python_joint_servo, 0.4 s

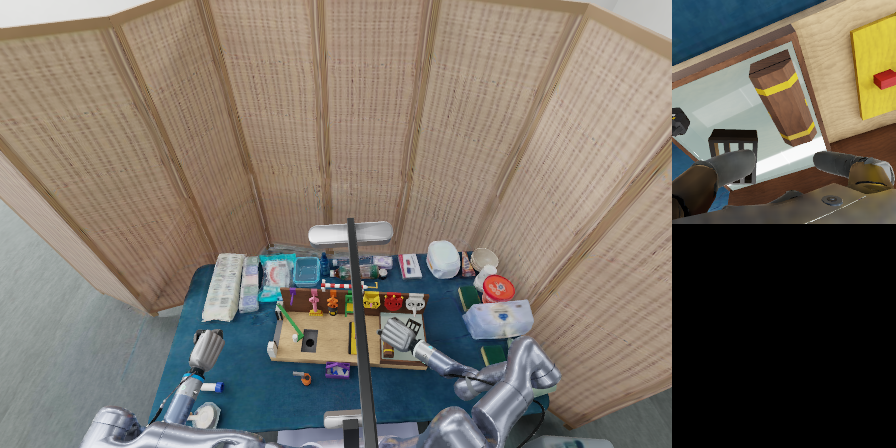R joints 37 -68 6 -106 -87 50 -63, 385 -181 142, 33 -6 -94, 45 89 10, 45, tips -14 94 125, -23 136 135, -28 81 85, -45 82 78, -63 85 73. L joints -13 -46 5 -108 89 84 68, 347 445 249, 52 45 -73, 79 -58 20, 61, tips -2 83 132, 13 138 149, 16 84 79, 34 90 74, 51 88 66. Camera -105 22 1252, 69 -2 -73, -5 -100 -2
right.servo_j([0.650, -1.182, 0.104, -1.853, -1.510, 0.874, -1.107])
right.gripper.move(0.045)
right.move_thumb(-0.014, 0.094, 0.125)
right.move_index(-0.023, 0.136, 0.135)
right.move_middle(-0.028, 0.081, 0.085)
right.move_ring(-0.045, 0.082, 0.078)
right.move_little(-0.063, 0.085, 0.073)
left.servo_j([-0.233, -0.811, 0.089, -1.877, 1.550, 1.470, 1.183])
left.gripper.move(0.061)
left.move_thumb(-0.002, 0.083, 0.132)
left.move_index(0.013, 0.138, 0.149)
left.move_middle(0.016, 0.084, 0.079)
left.move_ring(0.034, 0.090, 0.074)
left.move_little(0.051, 0.088, 0.066)

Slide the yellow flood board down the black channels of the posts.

right.servo_j([0.802, -1.268, 0.116, -1.736, -1.536, 0.772, -1.013])
right.gripper.move(0.037)
right.move_thumb(-0.013, 0.095, 0.124)
right.move_index(-0.023, 0.135, 0.135)
right.move_middle(-0.028, 0.082, 0.085)
left.servo_j([-0.168, -0.798, 0.101, -1.825, 1.563, 1.536, 1.130])
left.gripper.move(0.069)
